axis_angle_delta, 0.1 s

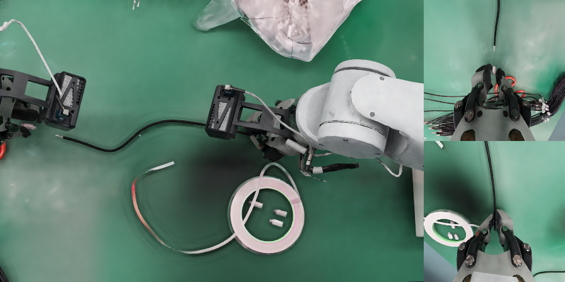R 345 -11 13, 8 29 -96, 96 -27 0, 3. L 354 335 35, -6 -29 -96, -98 18 1, 7. Camera 155 189 866, 21 -15 -97, -2 -99 15

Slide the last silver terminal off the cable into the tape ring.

right position: 0.0 0.0 0.0; rotation: -0.91 -0.36 -0.21 0.1; gripper: 0.0
left position: 0.1 0.1 0.2; rotation: -0.68 0.19 0.70 0.1; gripper: 0.0
